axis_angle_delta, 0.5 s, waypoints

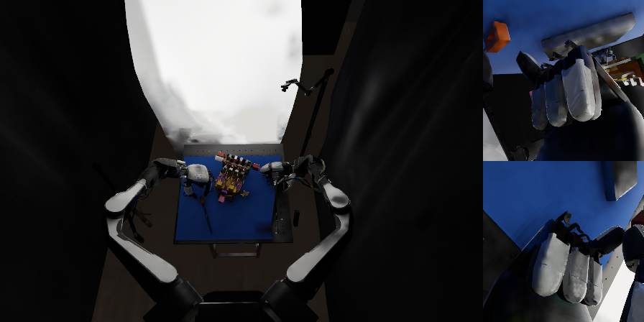R 519 -119 70, 59 80 0, 2 -1 100, 0, tips 47 86 62, 48 60 67, 27 75 4, 40 74 -11, 54 71 -26. L 411 151 39, -74 -25 -62, 32 -95 0, 30, tips 29 -103 72, 28 -49 74, 13 -73 13, 26 -76 -3, 41 -77 -14. Camera -139 -24 1206, 53 0 -85, 0 -100 0

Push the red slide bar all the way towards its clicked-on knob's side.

right position: 0.5 1.3 0.0; rotation: -0.85 -0.39 -0.35 0.3
left position: 0.0 0.0 0.0; rotation: 0.24 0.38 -0.89 0.2; gripper: 3.5; thumb: 0.0 0.0 0.0; index: 0.0 -0.1 0.0; middle: 0.0 0.0 0.0
